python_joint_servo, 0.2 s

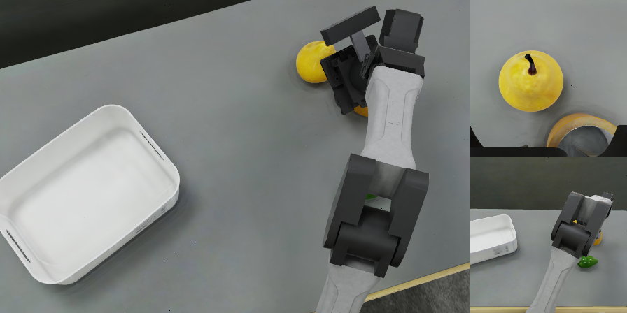R joints -54 130 105 -42 -20 -40, 321 -388 28, 50 -9 -86, -17 -99 1, 53. Camera 83 68 1040, 26 -21 -94, -62 -78 0
arm.servo_j([-0.944, 2.269, 1.839, -0.737, -0.357, -0.704])
arm.gripper.move(0.053)

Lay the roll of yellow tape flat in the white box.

arm.gripper.move(0.013)
